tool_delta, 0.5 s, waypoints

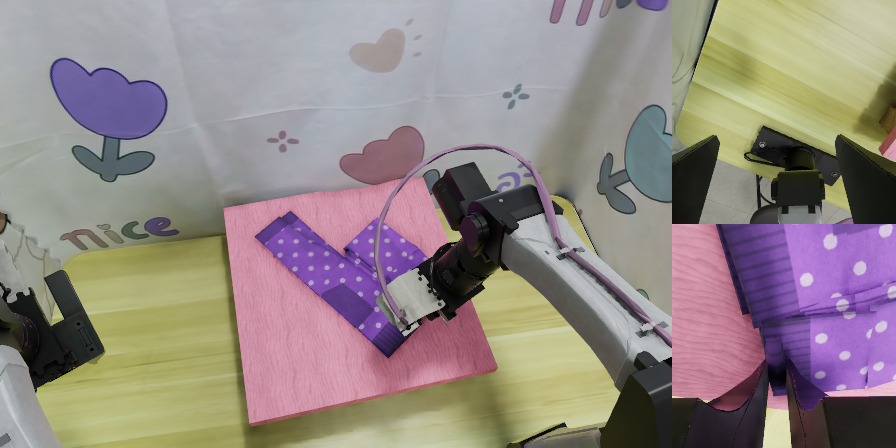R 146 710 338, -37 93 -3, -57 -20 79, 12. L -321 579 178, -26 92 30, 82 5 56, 87. Camera 834, 0 84 55, 100 0 0

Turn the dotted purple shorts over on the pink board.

R504502496496499504488 L500501500500500500500
